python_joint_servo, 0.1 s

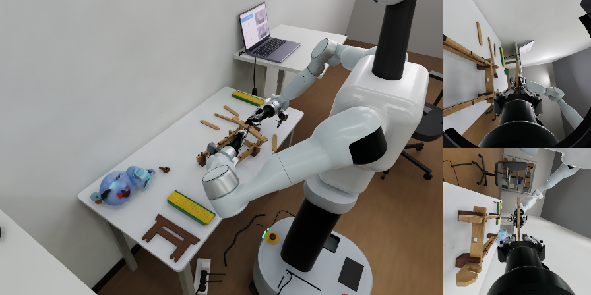R joints 10 47 -106 62 -45 21 81, 468 -120 180, 18 98 8, -15 -5 99, 24. L joints 4 -52 71 -80 -127 21 38, 442 -93 177, 8 -99 -8, -17 -9 98, 10. Camera -2 800 962, 41 -62 -67, -84 -55 0
right.servo_j([0.177, 0.817, -1.852, 1.084, -0.788, 0.370, 1.413])
right.gripper.move(0.024)
left.servo_j([0.073, -0.904, 1.231, -1.399, -2.211, 0.363, 0.658])
left.gripper.move(0.010)

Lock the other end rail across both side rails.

right.servo_j([0.174, 0.805, -1.859, 1.066, -0.805, 0.378, 1.444])
left.gripper.move(0.000)
